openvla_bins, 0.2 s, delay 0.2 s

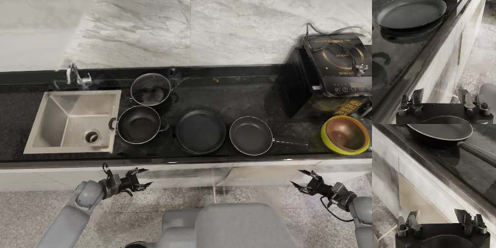R 524 250 1009, -41 -19 89, 66 -73 15, 66. L -174 250 1008, 64 -3 77, 46 82 -35, 61. Camera 1447, -1 -46 -89

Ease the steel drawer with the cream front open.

129 129 131 129 129 125 169 135 128 131 127 129 132 156
